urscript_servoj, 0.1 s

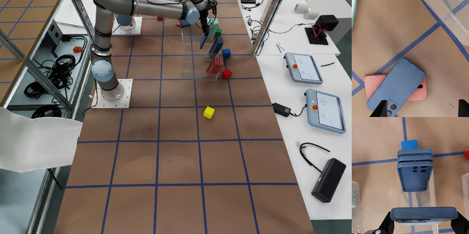R joints 112 -67 86 -129 -99 25, 635 -20 216, 34 -2 -94, -8 -100 -1, 74. L joints -78 -97 -112 -64 93 50, 497 356 140, -7 4 -100, -62 -79 1, 88. Camera 431 -1136 1006, -1 50 -87, 100 -1 -1
servoj([1.9528, -1.1671, 1.5040, -2.2450, -1.7239, 0.4358]) # right
rq_move(43) # right
servoj([-1.3623, -1.6939, -1.9515, -1.1128, 1.6217, 0.8697]) # left
rq_move(2) # left

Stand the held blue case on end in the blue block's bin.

servoj([1.9537, -1.1719, 1.5179, -2.2741, -1.7238, 0.4092]) # right
rq_move(110) # right
servoj([-1.1895, -1.7073, -2.0499, -0.9408, 1.5752, 1.5252]) # left
rq_move(1) # left
